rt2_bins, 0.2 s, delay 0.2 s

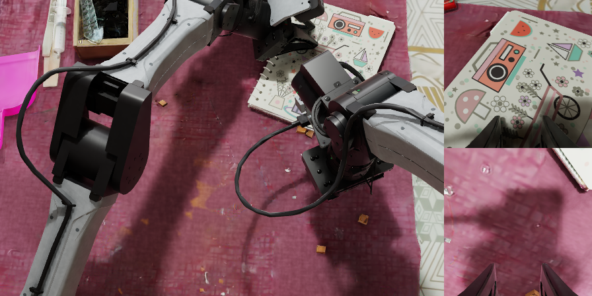R 266 -110 36, 1 2 -100, 41 -91 -2, 34. L 515 -75 24, 10 -81 -58, -99 -11 -1, 30. Camera 1 -2 840, 36 7 -93, 2 -100 -6

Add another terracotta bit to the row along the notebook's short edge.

0 120 122 128 130 128 100 165 128 128 128 128 129 128 180
